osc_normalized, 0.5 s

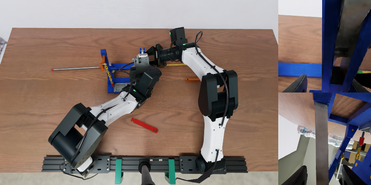R 476 2 118, 5 90 -44, -96 -8 -27, 41. L 431 22 137, 89 6 -44, 8 -100 2, 44. Camera 60 34 796, 34 -1 -94, 0 -100 1

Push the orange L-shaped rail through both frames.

[0.001, -0.005, -0.002, 0.000, 0.000, 0.000, 0.08, 0.000, 0.004, -0.002, 0.003, 0.005, 0.009, 0.03]
